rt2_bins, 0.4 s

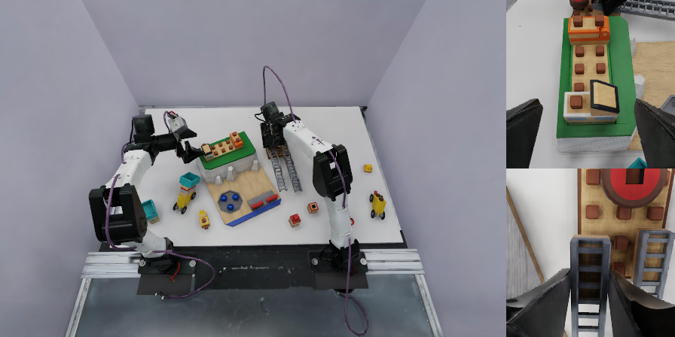R 471 -81 73, 49 9 -87, 18 -98 0, 31. L 386 202 200, 42 -88 -25, -90 -43 -2, 88. Camera -173 14 950, 51 -2 -86, -1 -100 1

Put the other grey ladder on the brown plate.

0 129 128 126 128 128 128 206 128 128 128 128 128 128 9
